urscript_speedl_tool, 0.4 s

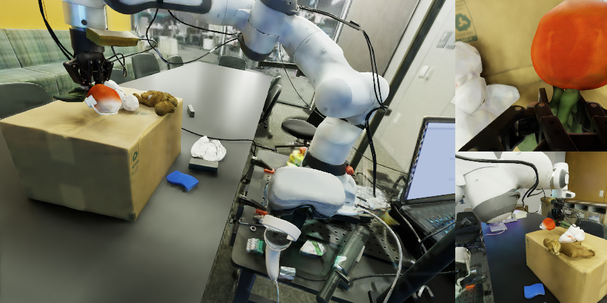R -355 226 637, -3 100 -2, -35 -3 -93, 30. Camera 566, 8 49 87, 99 -15 0

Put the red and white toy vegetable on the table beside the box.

speedl(in_tool([0.000, 0.000, 0.003, 0.00, 0.00, -0.01]), a=5)
rq_move(255)
